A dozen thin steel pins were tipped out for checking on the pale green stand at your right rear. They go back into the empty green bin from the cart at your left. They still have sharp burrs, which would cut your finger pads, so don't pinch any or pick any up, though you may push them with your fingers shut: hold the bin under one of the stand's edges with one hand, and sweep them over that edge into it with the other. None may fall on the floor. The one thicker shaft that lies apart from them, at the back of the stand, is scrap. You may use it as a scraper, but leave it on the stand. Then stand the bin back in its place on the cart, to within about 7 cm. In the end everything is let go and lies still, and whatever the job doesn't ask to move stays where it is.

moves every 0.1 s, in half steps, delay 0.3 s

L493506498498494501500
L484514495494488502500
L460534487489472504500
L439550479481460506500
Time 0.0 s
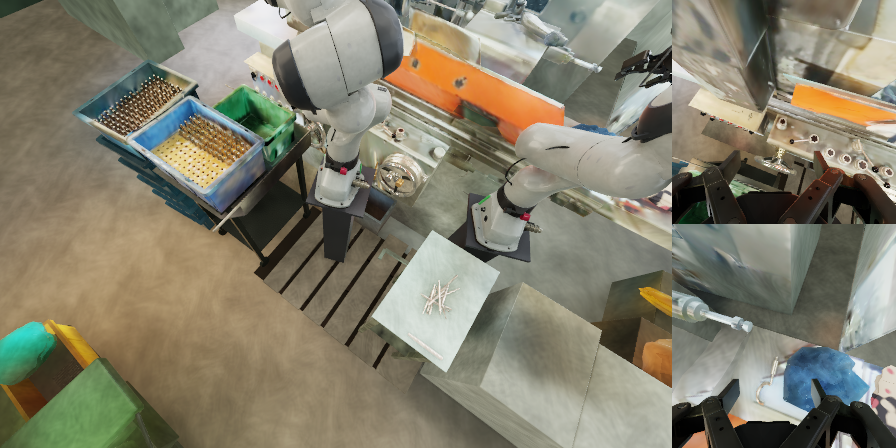C564 R729632433509589544596505471088e643570314 L484627504515587546596499471088e503570355

L419566475474448510492
L408574472469442509492
L404578473469438507489
L402580473468438506500
L402578473468438504493
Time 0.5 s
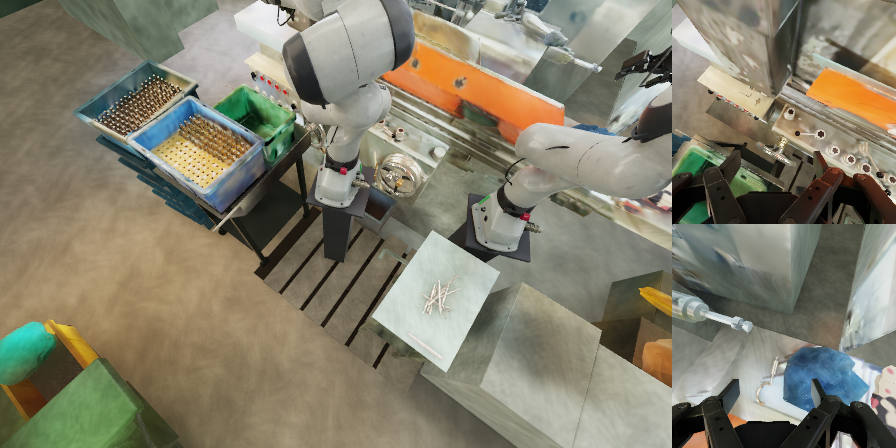C564 R729632433509589544596505471088e643570314 L477634500507591540599497490084e507568358

L401574476467438502500
L400568480468438499493
L398566481468438497500
L398568481467438495494
L397568479469438493500
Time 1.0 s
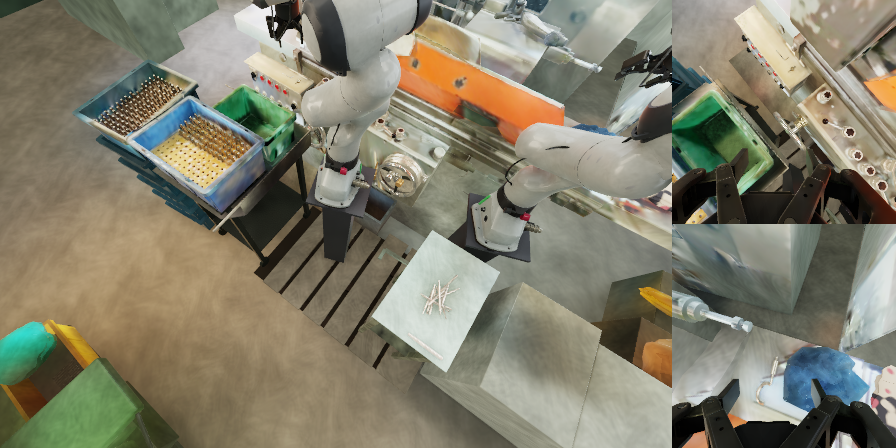C564 R729632433509589544596505471088e643570314 L463648494496597524597497525073e514561369

L401566478468440491494
L403564477471442488500
L417554481475450487495
L429546488481456487500
L451530496486468488500
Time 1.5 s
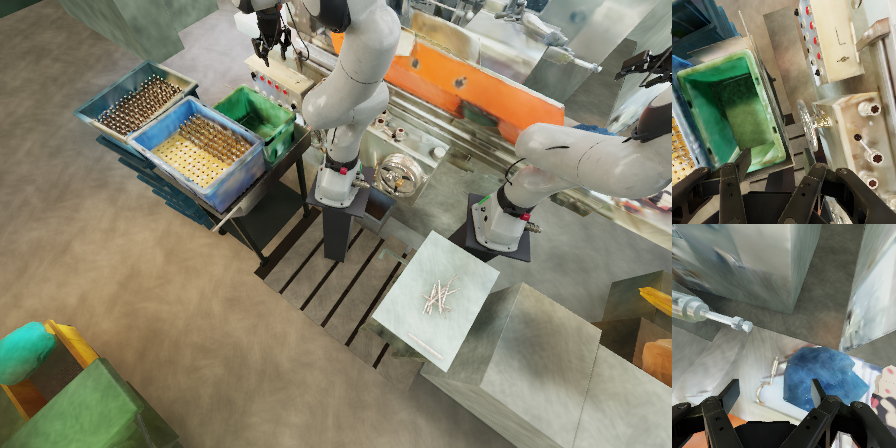C564 R729632433509589544596505471088e643570314 L446663488497600503577500563065e510554392

L467518502491476490500
L483504505494486494500
L492496507499490496500
L497490505499494496500
L499490504501494498500
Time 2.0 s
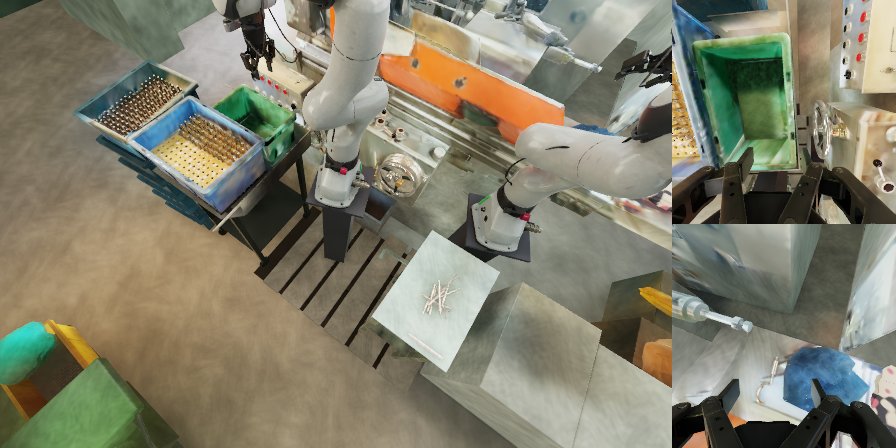C564 R729632433509589544596505471088e643570314 L435672485503600493562504578061e503553407

L499490504
L499490504
L499492502
L501494502
hold
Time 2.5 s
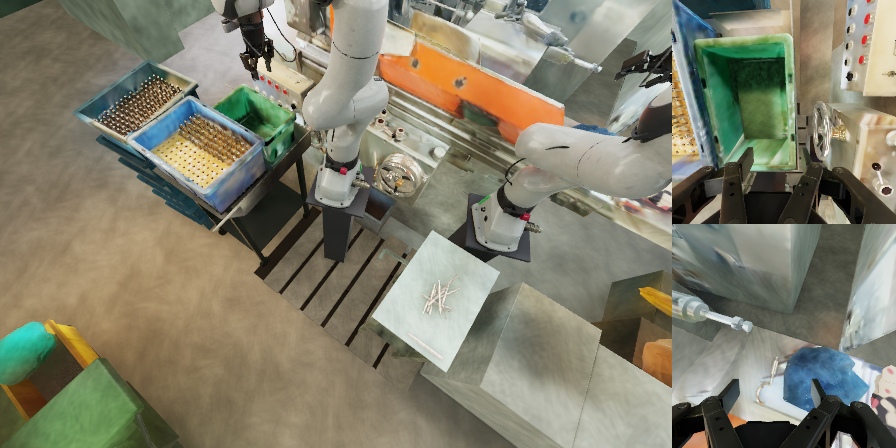C564 R729632433509589544596505471088e643570314 L434672486504600492560504580061e502553408

hold
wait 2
L499516504494500495500
L498532507491500492500
L491576517480498481500
L482616531471496473500
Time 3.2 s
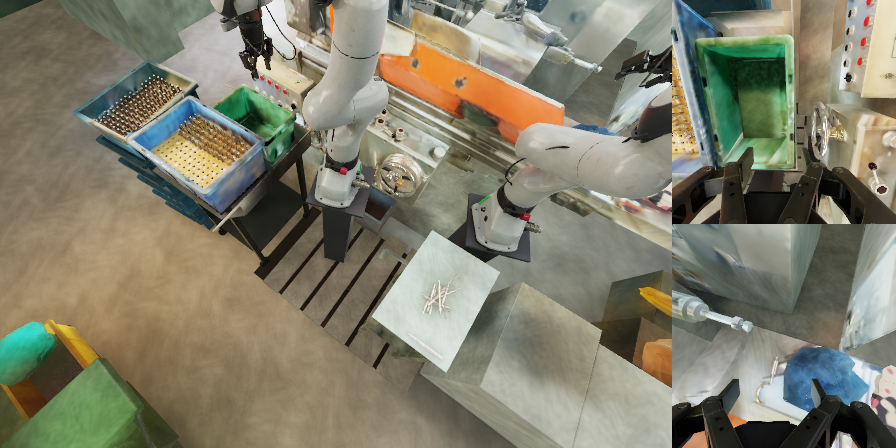C564 R729632433509589544596505471088e643570314 L434671486505600493559503581061e501553410

L474652537464496465494
L463676543461498462494
L462674534464502463490
L466662525469502466500
L472620517480504475495
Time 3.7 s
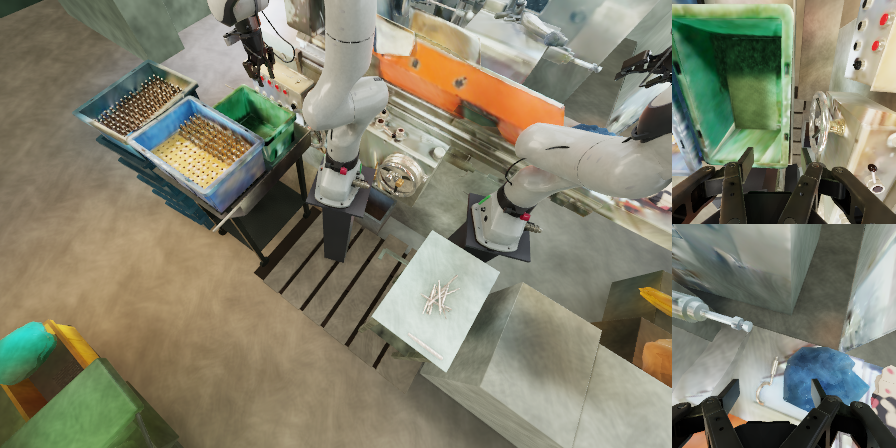C564 R729632433509589544596505471088e643570314 L436685488520596481555504584058e494558425

L478582511489504485500
L483540507498504492500
L489512505
L492496502
L494492500
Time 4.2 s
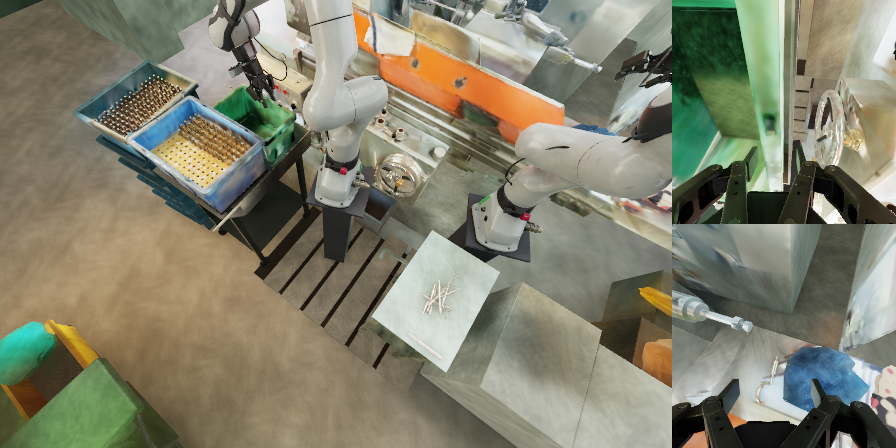C564 R729632433509589544596505471088e643570314 L433712491537586466555510583050e479577453

L495494497503504497460
L497494497503504497460
L497496497502504499460
L499496498502502499468
L502496499500502500485
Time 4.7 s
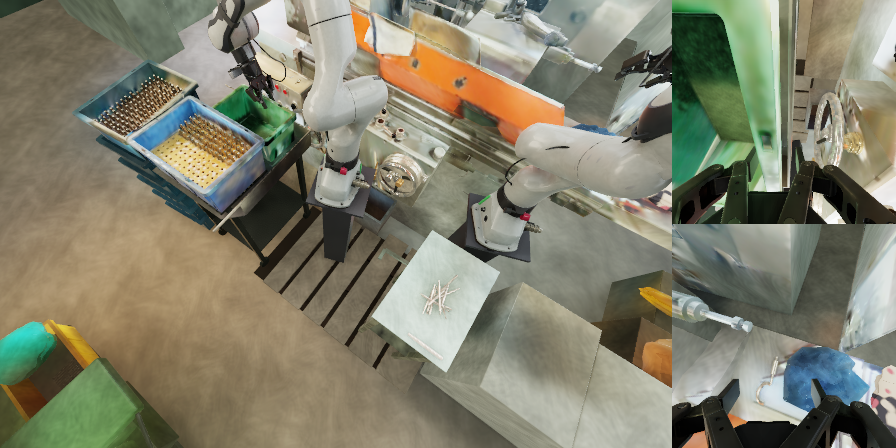C564 R729632433509589544596505471088e643570314 L432713492537586466555509583040e478579455

L502496499500500500485
L502496499500500500485
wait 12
R513504488496502501500 L499480498
R526508475492506502500 L501462498
R564518443483512505500 L502416499
R598526411471518507500 L500374500
R631530387463522509500 L498336501
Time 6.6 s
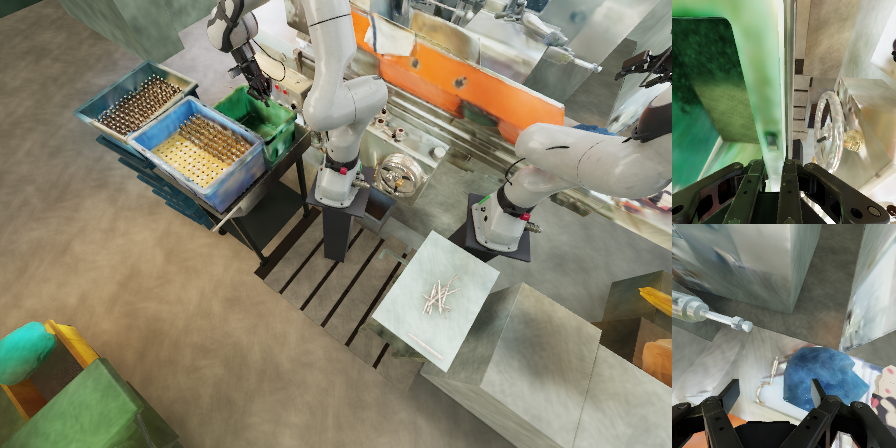C564 R729632432508589544596505471088e644570315 L431712492538586466556508582016e478578454

R648532375457524511500 L493316498497500505490
R654534374454524514500 L491308497494502508490
R656536373453524517500 L488312495493500511490
R656536373453524517500 L481334485491496511490
R656536373453522517500 L473352473491492511490
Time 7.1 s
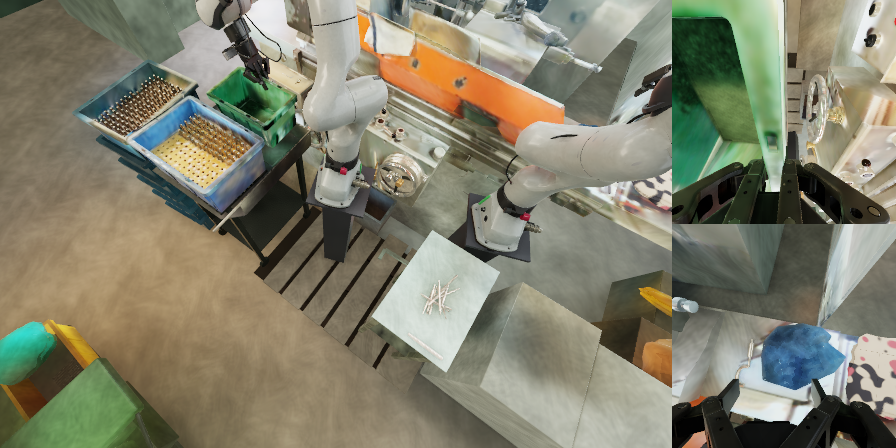C564 R742637419508594533591506460088e645565321 L434692493542585469556503583016e481571447

R646534370453522518500 L455388443490486509490
R637532366456520520500 L441414418490478509490
R622530365460520521500 L427446384490470509490
R608526369467522521500 L417468360490462507490
R593526367471522521500 L414484342490458507490
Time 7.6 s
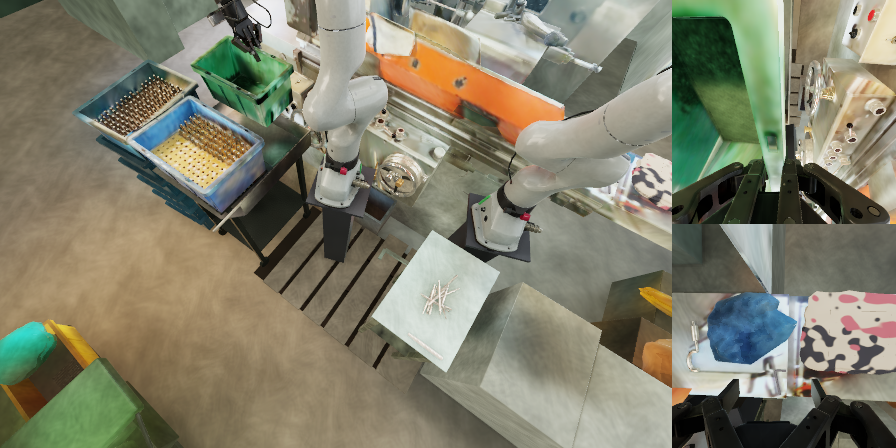C564 R768645396501600510583505444088e660555342 L434660491542586470554502584016e487562435

R582524364475522520500 L419492332490456507490
R566524359479522519500 L429494329489456505490
R554524356481520518500 L437494333492456507490
R537524353484520517500 L447496334492458507490
R526522352488520516500 L455498332492458507490
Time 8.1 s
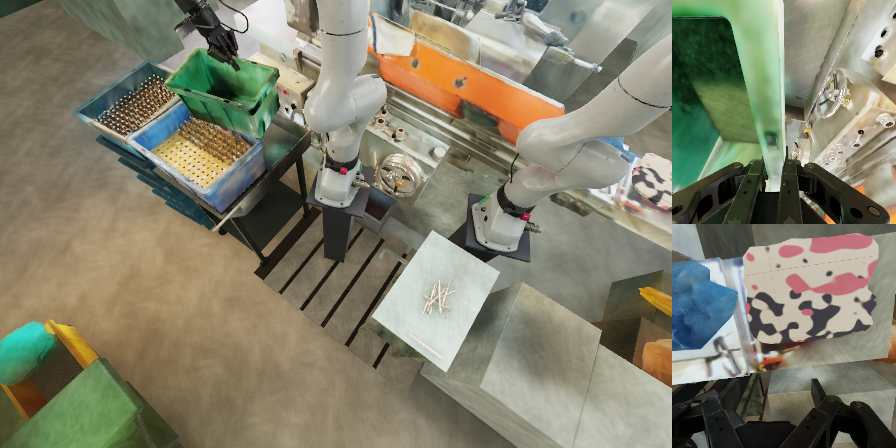C564 R787652367488599489572501431088e680556367 L419652463548586481531504595016e486559425

R508520349491520513500 L465500331492458507490
R497520346493520511500 L471504329492458507490
R482518345497520509500 L481506328490458507490
R470518342500520506500 L490508325490458507490
R464518340502520506500 L499510325489458505490
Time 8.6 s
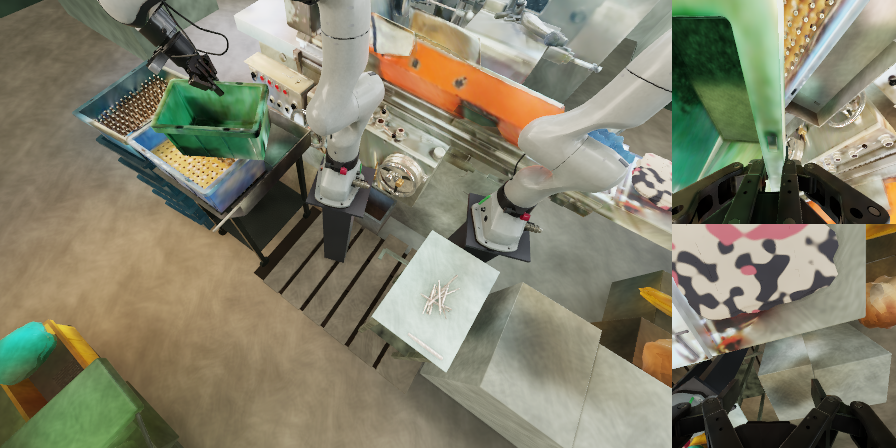C564 R792659338477595481562499422088e695563375 L411652432553585495503504600016e485557415

R460520336501520504500 L506510322489458505490
R459522337501520502500 L510512321489458505490
R457524339500520500500 L510512321489458505490
R451526346500518500500 L515518324489462505490
R444526350500518500500 L518522327489464504490
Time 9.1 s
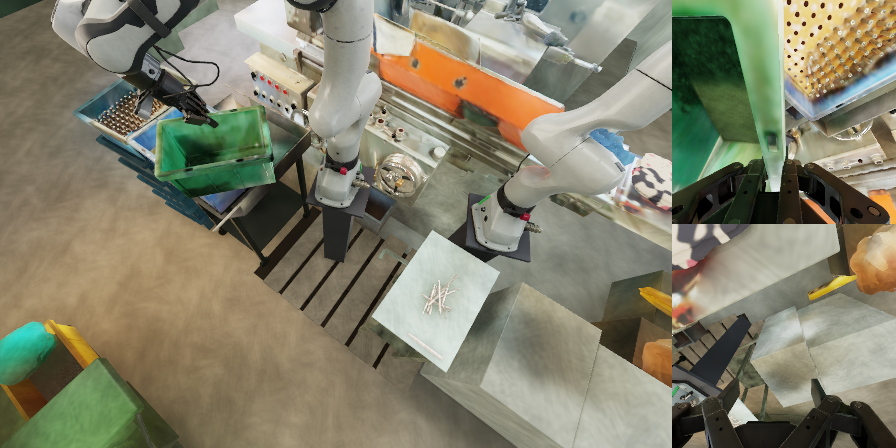C564 R783663307470594483550500414088e702567370 L412654400552585510474505596016e487556406

R434524359499518498500 L525534336488468502490
R427522363499520498500 L529544341487470500490
R418522375499520498500 L534560350487472498490
R407524382501520498500 L537570355487474498490
R398524391501520498500 L545584365487476498490
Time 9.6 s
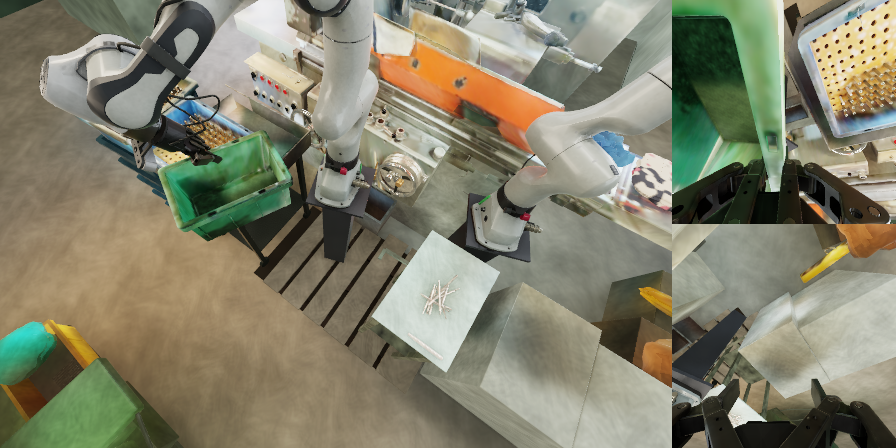C564 R770668278466593486538500408088e707570362 L419658370546585525449503586016e487556399

R387526398501520496500 L553592373489480497490
R375526406503522495500 L564604380489482497490
R369526414503522495500 L572610386490486495490
R360526424502522493500 L580618392488488495490
R354524432502522493500 L587622394488490495490
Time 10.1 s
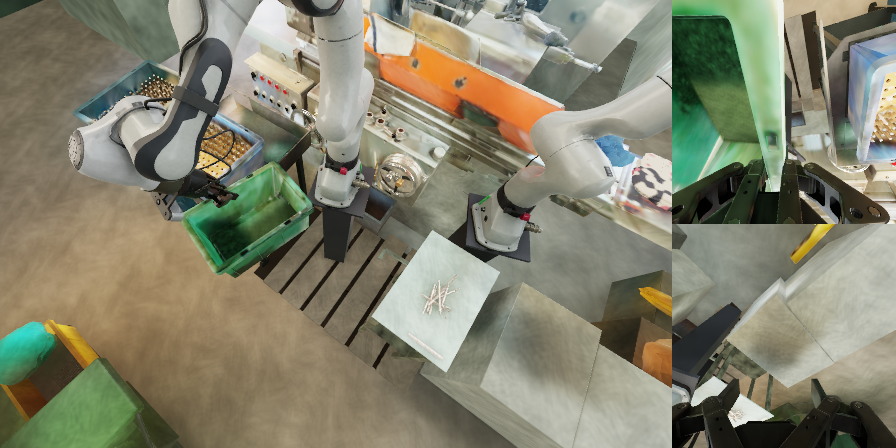C564 R749672256463592490524500403088e708571353 L431672347541586531436503576016e482558397

R346524440502522493500 L591626393488490495490
R342522448501522491500 L593626394489492493490
R341520452501524491500 L594628392489492493490
R342520454501524489500 L598630390489492493490
R342518454503522489500 L600630388491494492490
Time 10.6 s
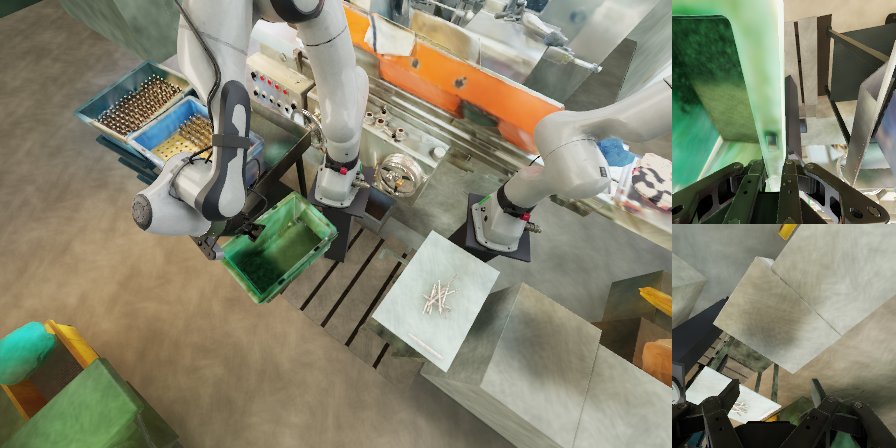C564 R720676240461592496509500400088e705571345 L448693333537586535429503570016e471564394

R344518454502522487500 L604632389491494492490
R346520461502524487500 L606630396491494492490
R346520468500524487500 L605630405491496492490
R350524481501524489500 L605628434491498492490
R353528493501524489500 L606628463493500492490
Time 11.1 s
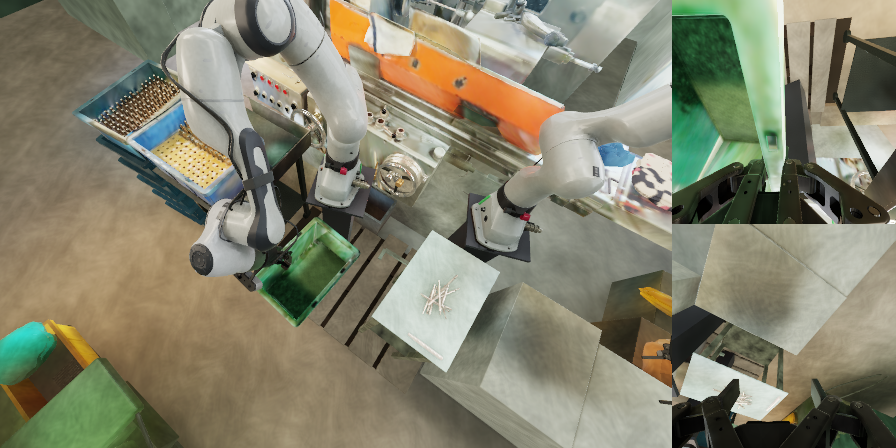C564 R687680230462592503493500400088e701570337 L467717320534586537423503564016e458576383

R356530508501524491500 L607620501493502492490
R357532519501526491500 L611614529493504492490
R361534536503526489500 L612590552493504492490
R360536549503526489500 L610568567492504494490
R362536567505526488500 L606540574492504494490
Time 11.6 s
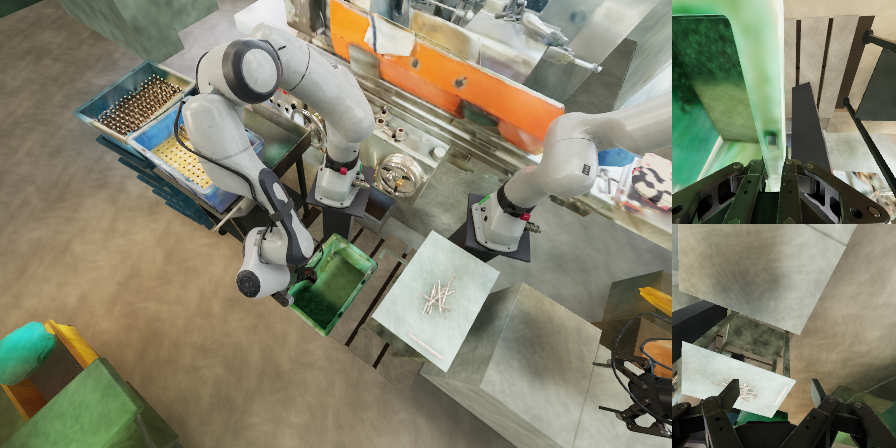C564 R657683228467594511475502403088e694570327 L485740316533586538421504561016e451590369

R364536581504528486500 L603520577493504496490
R370538596504528484500 L600508580493504496490
R375538603503530482500 L599504583493504498490
R380536608500528481500 L593500585493502498490
R386534606500528479500 L591498585492502500490
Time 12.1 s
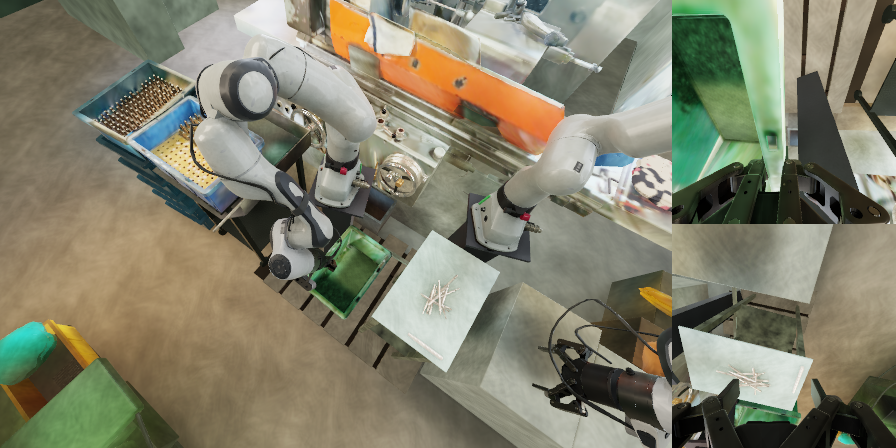C564 R628690239472594521458508410088e686570321 L502752332536585538421505562016e450596366

R405528592498524480500 L581494574492502500490
R421524578496522480500 L571492562492502500490
R453516550493516483500 L554488540494502500490
R476512530491510486500 L542486523492502500490
R500508508492504488500 L529486506491502499490
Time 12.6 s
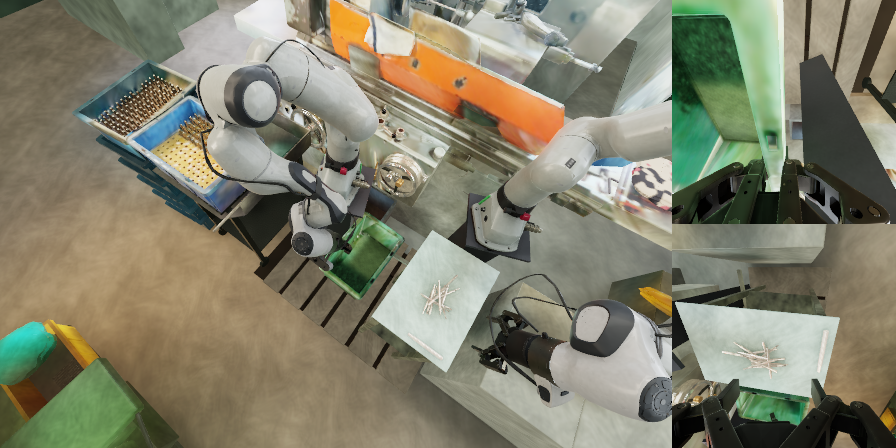C564 R602696260482593531442515420088e678570317 L516755349537585538422506562016e451596363

R516506497493502490500 L522486495491502499490
R520504492491500490500 L519486492491502499490
R520502490491500490500 L518486490491502499490
R517500493491500490500 L520486492491502499490
R517500493491500490500 L520486492493502498490
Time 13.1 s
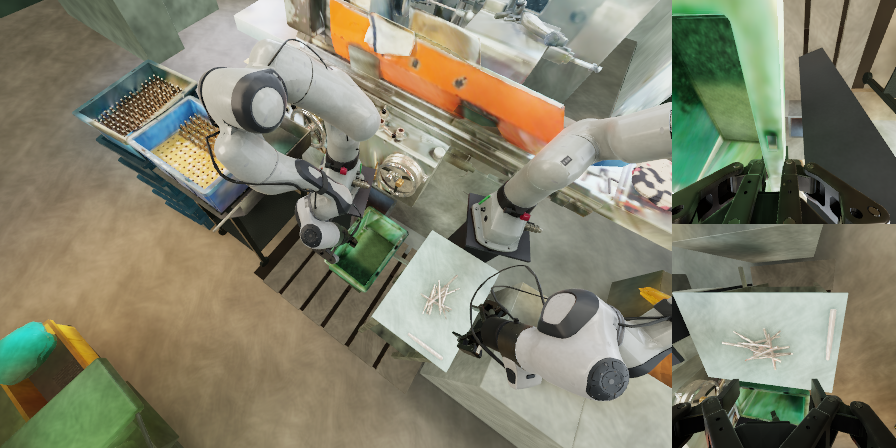C564 R595698266486594532438517423088e673570315 L520755355536585538422505562016e454596360

R515500495493500492500 L519486494493502498490
R511500496494500494500 L514488498
R508500498496500495500 L508492498
L503496497
L499500496
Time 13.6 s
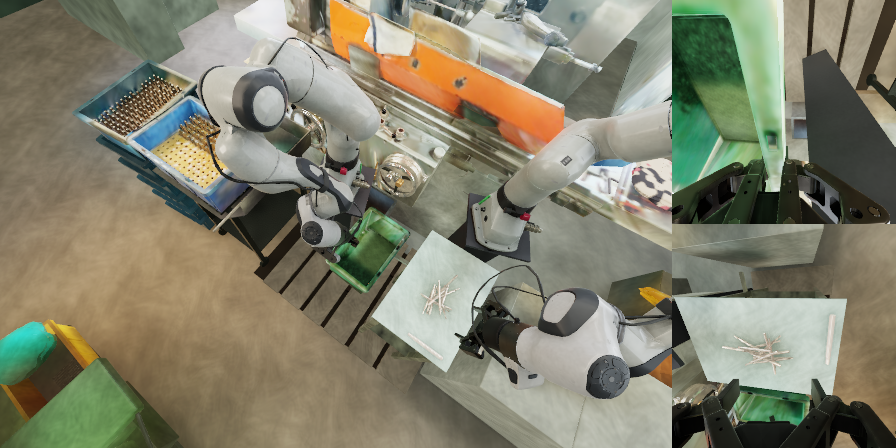C564 R596698265488595530438517423088e672569316 L521755354537586536422507562016e454595360

L501502496
R496502501 L501502496
R496502501
R494502502
R494502502
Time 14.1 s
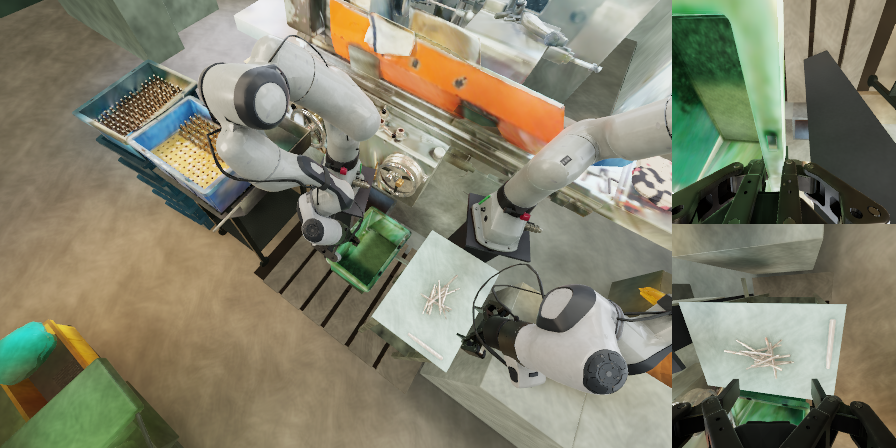C564 R598698265491596528439517423088e670567318 L522753354537587534422508562016e455594360

R494502502
R494502502
R494502502
R494502502
R494502502
R494502502
R494500500
R496500499
hold
R499498496
R501496496
R501496496
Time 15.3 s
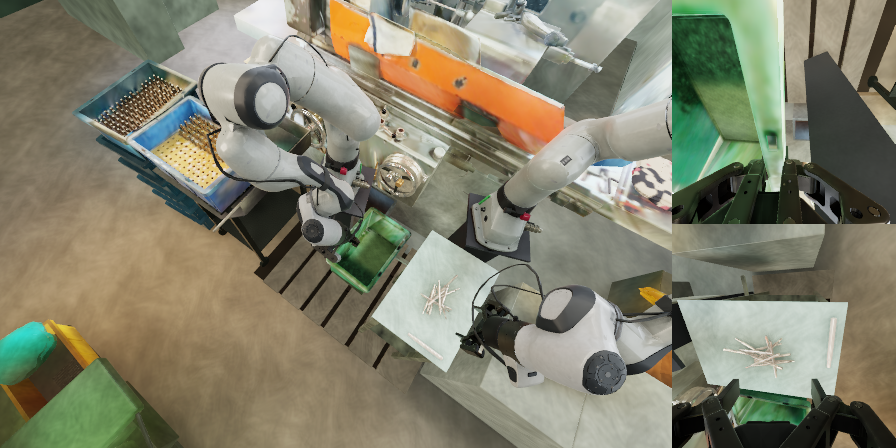C564 R597699265490595529439517423088e671568317 L522753353536587534422508562016e455594360

R495506491 L506502498
R490518486496500501500 L508502493
R472546475493498504485 L517502480
R457574467492496507485 L522500470
R442596461492496509473 L530500462
R433610458493496511487 L535502456
R427616453493494512475 L537502457
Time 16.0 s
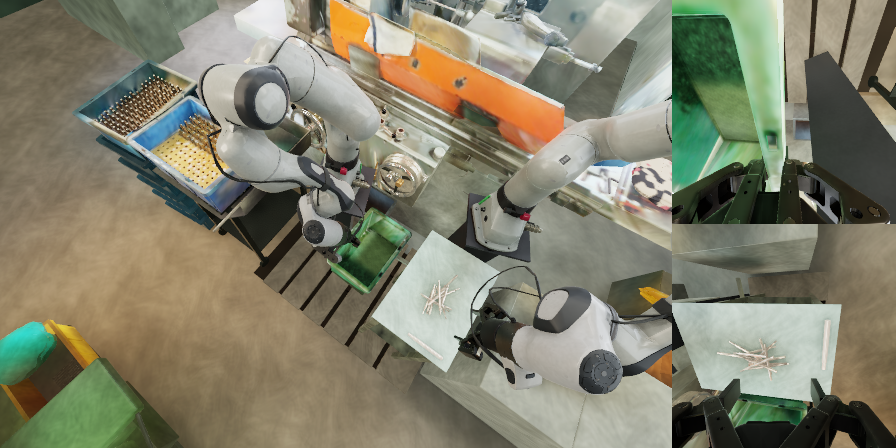C564 R596700263490596526438515423086e670569316 L523753353536587534422508562016e455594360

R428618449493494512487 L538504459
R437608450493494511480 L538504466
R446598452492494509492 L535504471
R464572463495496506493 L534504475
R482548474 L535504477
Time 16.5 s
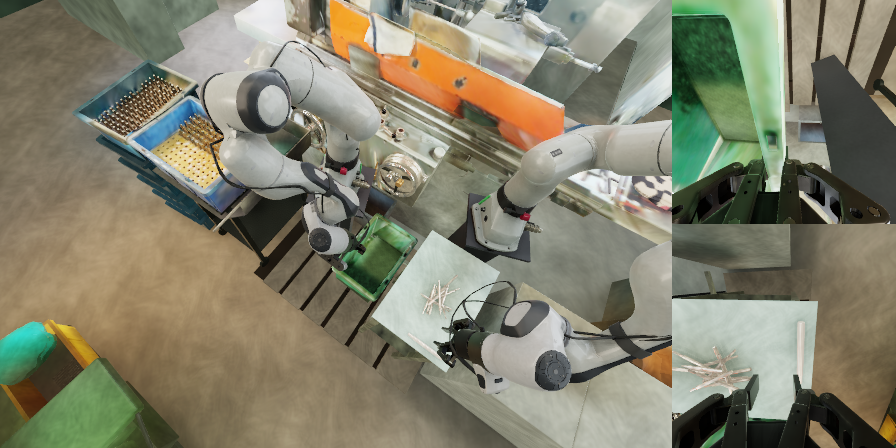C564 R584721255483597518440504420046e666582301 L528753345536587534422509562016e456596357

R494530481 L533504477
R502520485e507524488 L533504477
R504516486e510520491 L528504481
R503514491 L526502484
R502510493 L519502488
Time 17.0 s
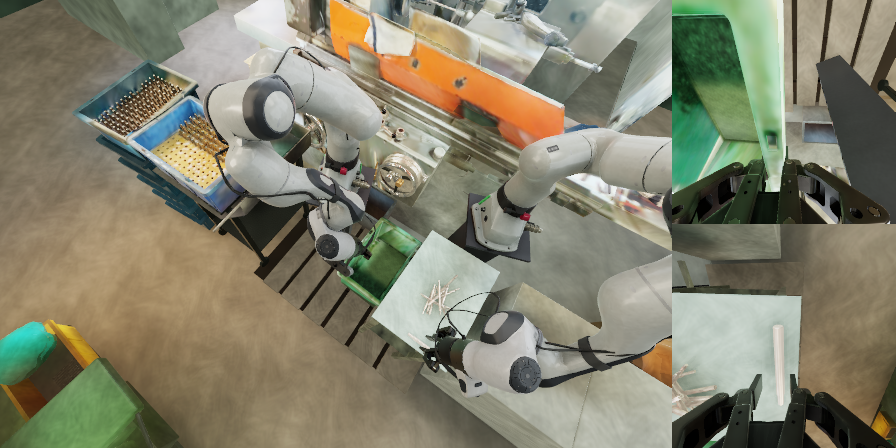C564 R578734252479596517441501420038e662594292 L533753340536587534422509562016e458598354

R502506493 L516502491
R504502493 L513502494
R506500492e512506498 L511502495
R506498494 L510502497
R506498494 L510500497
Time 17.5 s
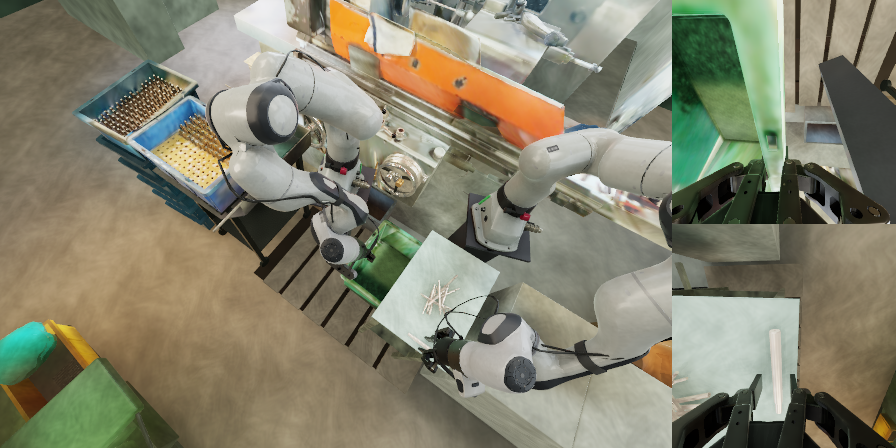C564 R578737251479597516440501420038e663597291 L536753338536587534422509562016e459599352

R505496496 L510500497
R502496499 L510500497
R499496502 L508500498
R497498503 L506502498
R497498505
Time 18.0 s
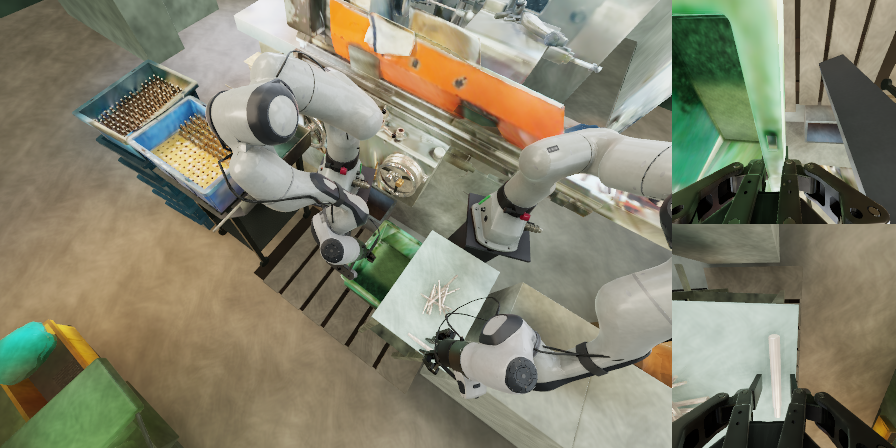C564 R579737250480597515441500419038e663597290 L536753338537587534422508562016e460599352

R499500504
hold
R505500503 L496500501
R504500501 L496500501
L496500501
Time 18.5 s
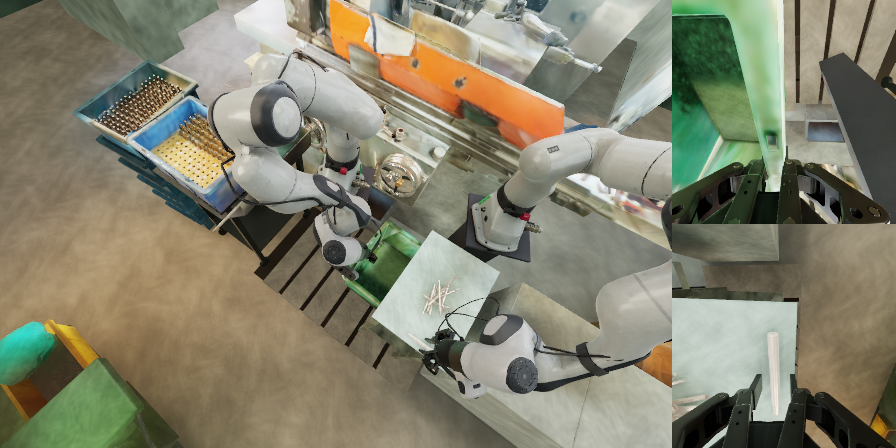C564 R578737250479597515441500419038e664597290 L538753338537586535423508563016e461599350

L496500501
hold
hold
hold
hold
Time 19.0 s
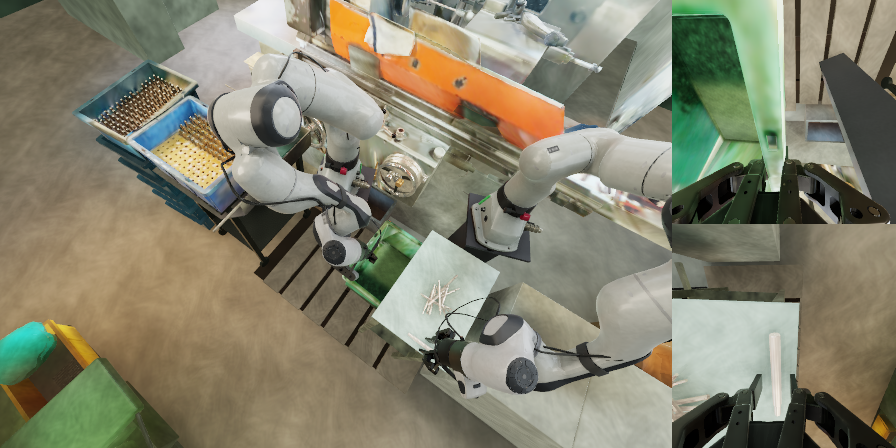C564 R578737250479597516441500419038e664597290 L537753338536586535422508562016e461599350

hold
hold
hold
hold
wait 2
R500500500498500499462
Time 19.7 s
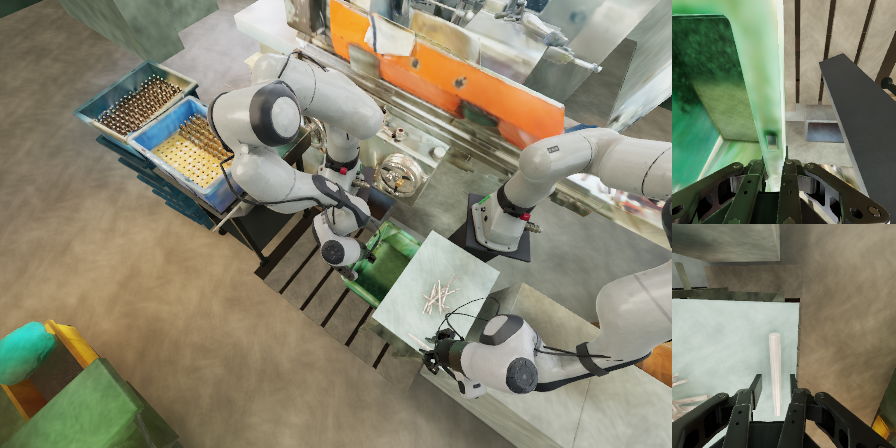C564 R578737250479597516441500419038e664597290 L537754338537586535422508563016e461599351

R500500500498500499462
R500500500499500498464
R500500500500500500482
R500500500500500500488
R500500500500500500488
R500500500500500500488
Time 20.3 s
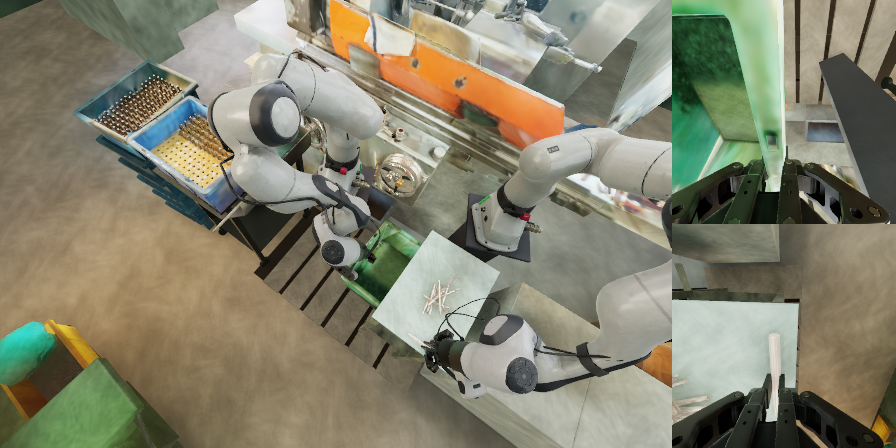C564 R579737250479597515441500419012e664597290 L537754338537586535422508563016e460599351

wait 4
R500484500
R500468500
R509450508500510500490
R521436514500522500490
R545444530499546498490
R566460545500568500490
R578476558500582500490
R581486561501586502490
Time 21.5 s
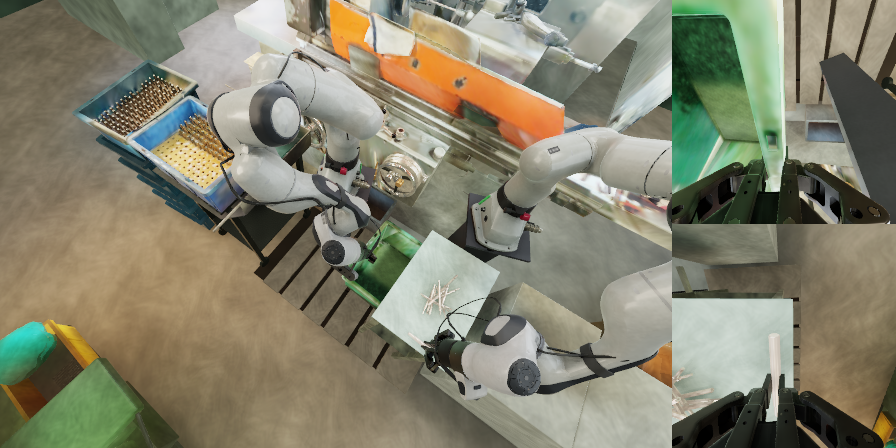C564 R578733250480597516437500423012e666596291 L537754338537586535422508562016e460599351

R579490561501588502490
R577490560499590502490
R574488559499592502490
R574486557499592502490
R576484556498592501490
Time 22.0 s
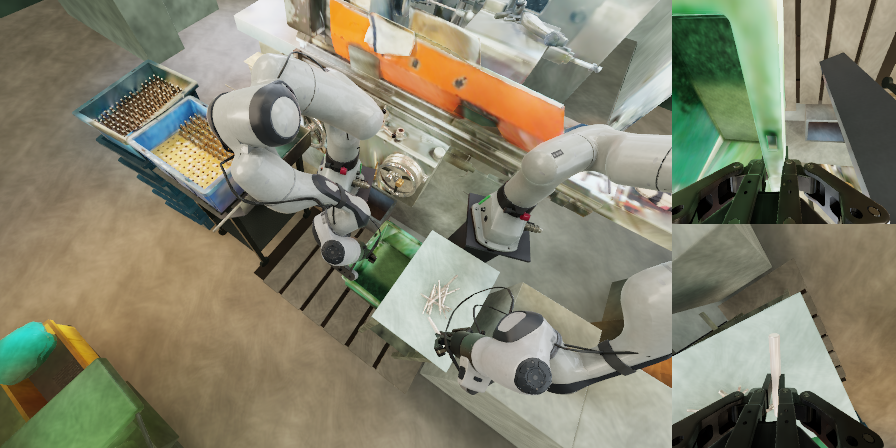C564 R591730258491597524408501461012e672592294 L537753338537586535422508563016e460599351

R578484556498592501490
R578484556498592501490
R580484557498592501490
R572490551498584501490
R566494545498574501490
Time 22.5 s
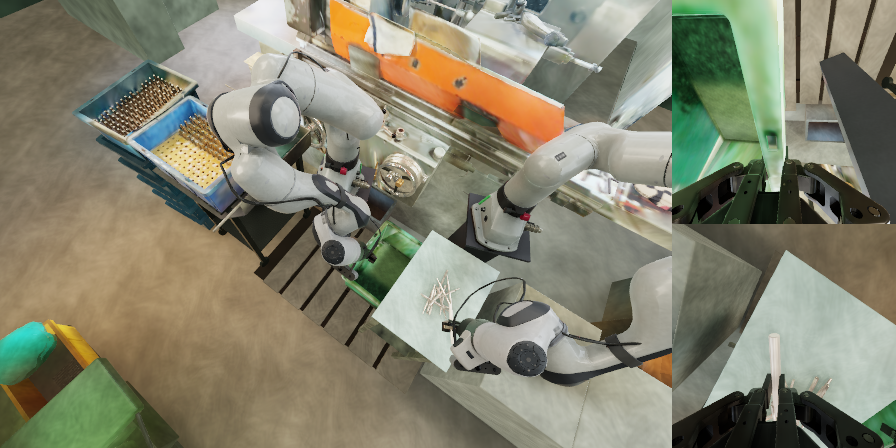C564 R603730267504596526401500516012e678590297 L537753338537586535422508563016e460599351

R548508533498554501490
R532520522498536501490
R518528511498522501490
R508534506499514502490
R497532505499510504490
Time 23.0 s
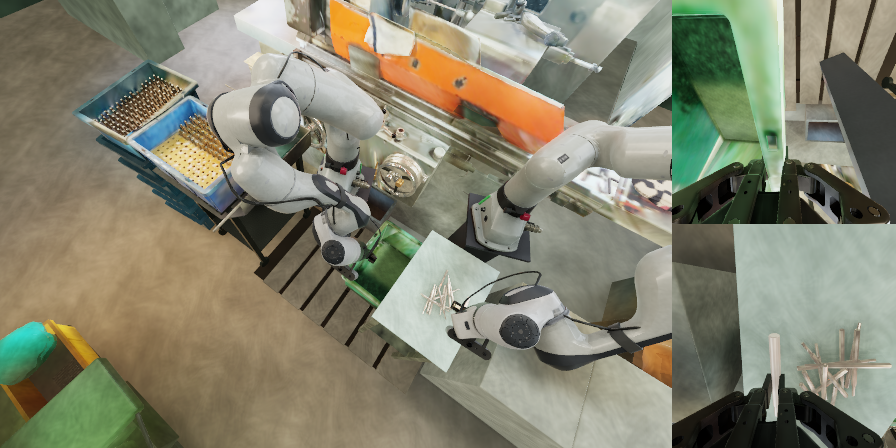C564 R612731274514596522416500555012e680587301 L537753338537586535422508563016e460599351

R485528507500508506490e484510488
R472522513500506506490e484510488
R463516517500506506490
R456512522500504506490
R452510527500502506490
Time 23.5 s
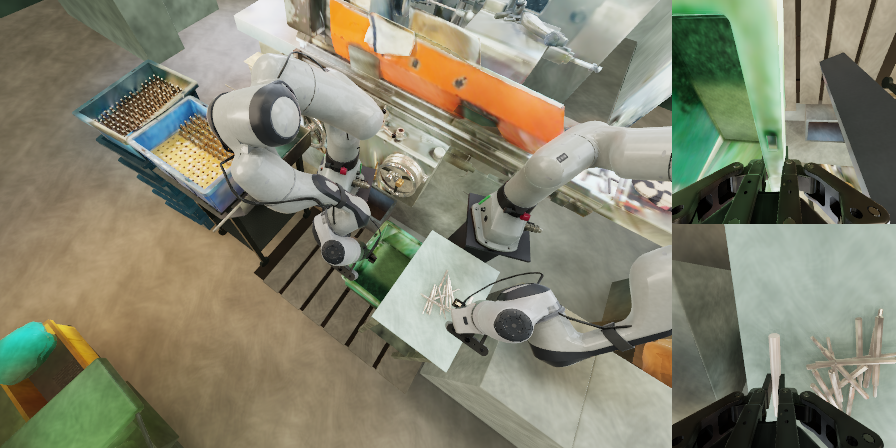C564 R616736276518596520420502560012e679588300 L537753338537586535422508563016e460599351

R451510530500502506490
R450508534500502506490
R450508534500500508490
R450506536500500508490
R450506536500500508490
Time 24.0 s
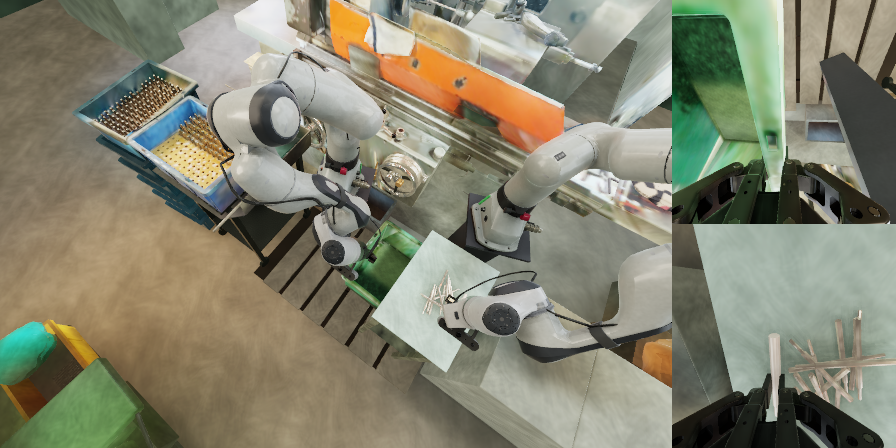C564 R611736279519596520422502562012e675588298 L537753338537586535422508563016e460599351

R449506539502500506490
R447504539502502506490
R446504542502502508490
R444504542502500508490
R446504544502500508490
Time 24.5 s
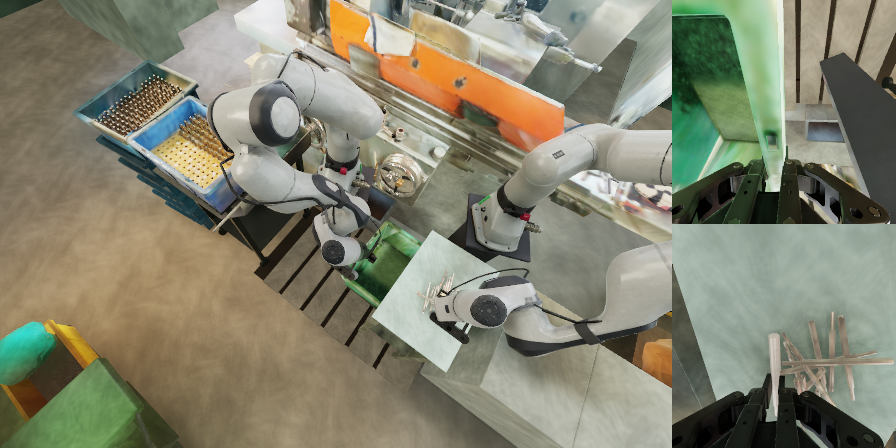C564 R606737283519596519421503562012e672589297 L537753338537586535422508563016e460599351

R448504543502500508490
R446504544502500508490
R446504544502500508490
R444504544502500508490
R444504544502500508490
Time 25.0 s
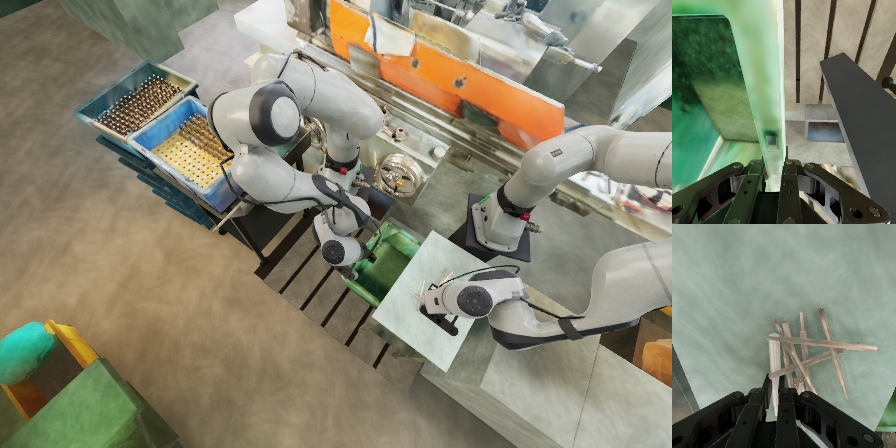C564 R599737288519596519422503562012e668589295 L537753338537586535422508563016e460599351

R444504544502500508490
R444504544504500507490
R443504545504500507490
R442504543504500507490
R441504541504498507490
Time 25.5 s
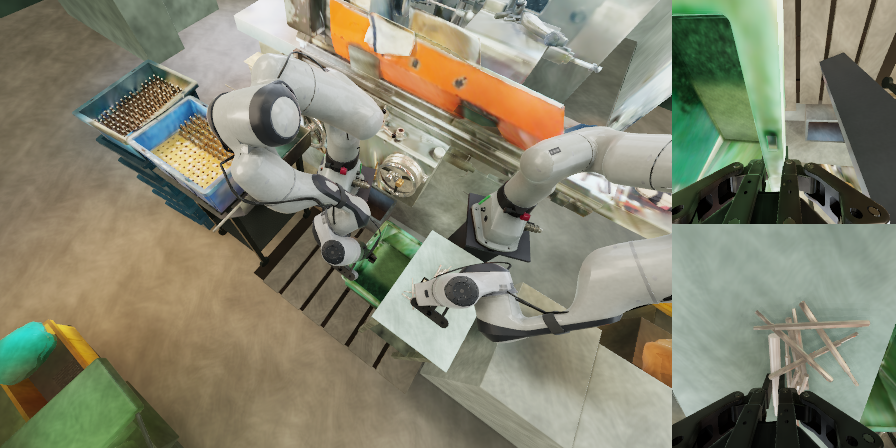C564 R594737292519596519422503562012e664590295 L537753338537586535422508563016e460599351

R441504541504498507490
R441504539504498507490e492534480
R439504540505498509490e495538476
R441504539504498507490
R445504538504500507490
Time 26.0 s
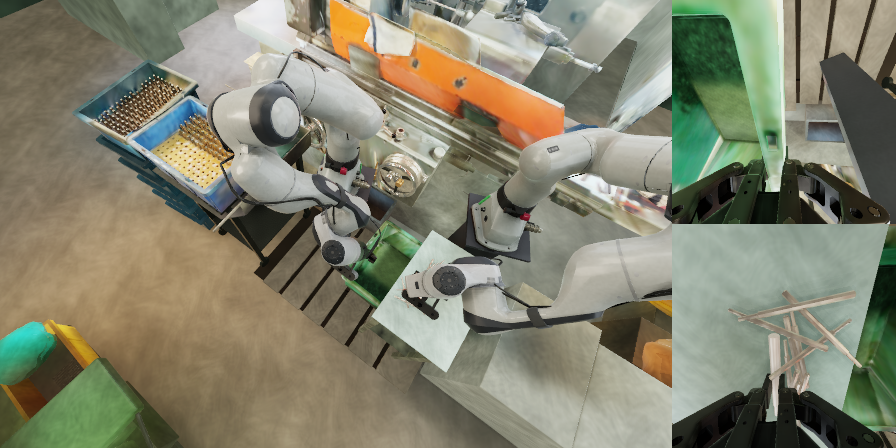C564 R587737298519596518422504563012e660591293 L537753338537586535422508563016e460599351

R446504535504500505490
R446504535e492548475
R446504535e494552473
R445504538
R443504538506500505490
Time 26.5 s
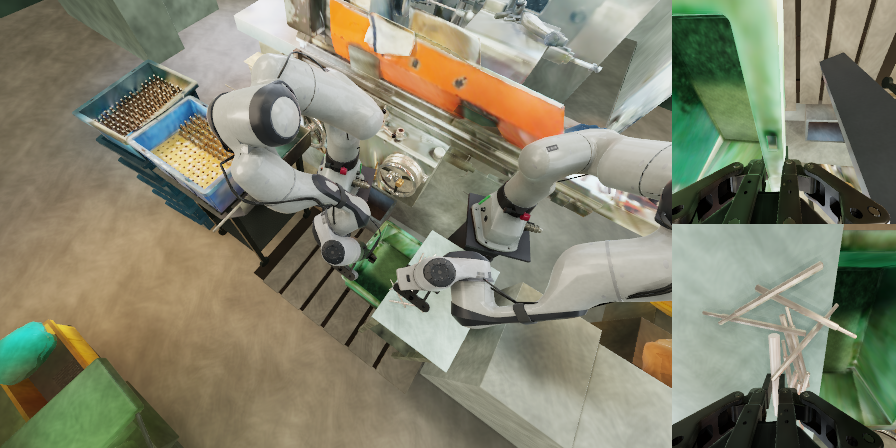C564 R580737304517597519422502562012e657594292 L537753338537586535422508563016e460599351

R445504538506500505490
R447502537e490554476
R447500537e490556476
R445498540
R447490537
